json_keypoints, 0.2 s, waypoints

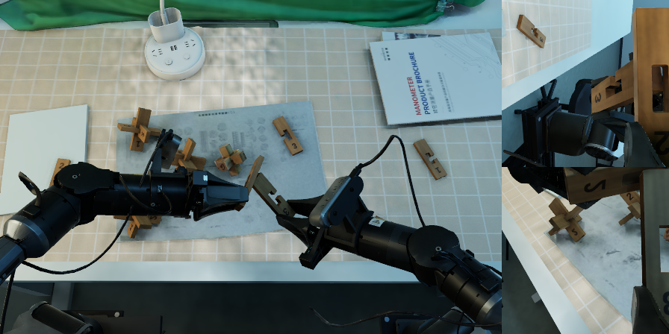R 180 -58 189, 38 79 -49, 82 -53 -21, 24. L 190 25 234, 10 -94 -33, 3 -32 95, 24. Camera -21 -4 855, 38 1 -92, 2 -100 0
{"right": {"points": [134.0, -152.0, 247.0, 161.4, -45.9, 193.4, 197.8, -69.3, 183.9]}, "left": {"points": [177.7, 137.8, 273.0, 190.2, 17.8, 254.7, 188.8, 32.1, 212.9]}}

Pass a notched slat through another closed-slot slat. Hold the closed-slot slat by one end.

{"right": {"points": [133.4, -146.8, 244.7, 170.2, -46.5, 189.1, 186.8, -56.9, 185.0]}, "left": {"points": [177.0, 137.9, 273.0, 188.7, 21.7, 243.4, 188.2, 28.2, 224.5]}}
